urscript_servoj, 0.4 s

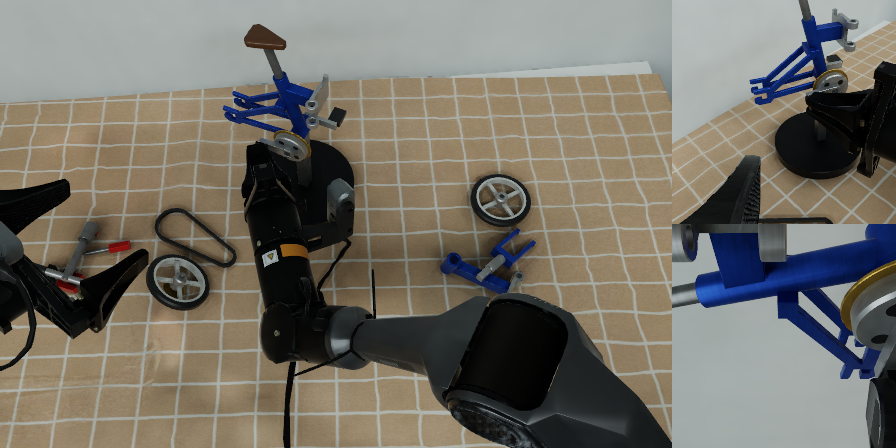R joints 53 136 -84 56 -64 56, 463 59 136, 99 12 0, 0 0 -100, 7. L joints 22 73 -40 -86 62 117, 323 206 252, 66 -70 -28, -74 -67 -6, 100. Camera 12 26 776, 48 -6 -88, -13 -99 0
servoj([0.9319, 2.3677, -1.4575, 0.9713, -1.1131, 0.9722]) # right
rq_move(238) # right
servoj([0.3901, 1.2682, -0.6931, -1.5068, 1.0904, 2.0468]) # left
rq_move(0) # left

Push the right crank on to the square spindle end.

servoj([0.9054, 2.3825, -1.4760, 0.9516, -1.1087, 0.9766]) # right
rq_move(255) # right
